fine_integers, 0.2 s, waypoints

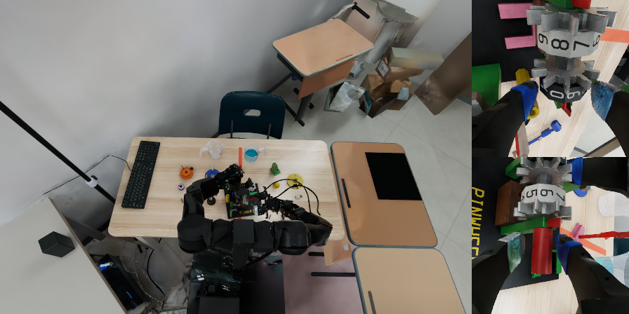R 263 -59 91, 36 77 -52, 70 14 70, 28. L 254 26 95, -31 -3 -95, -93 -18 31, 49. Camera -172 31 1268, 50 0 -87, 3 -100 2
26279,-5868,9089,-13330,-23130,-14979,2836,25439,2612,9492,22327,-18545,-3254,4888

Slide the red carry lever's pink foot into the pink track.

26565,-6172,9066,-13622,-23222,-14974,2902,25440,2613,9492,22328,-18544,-3255,4778
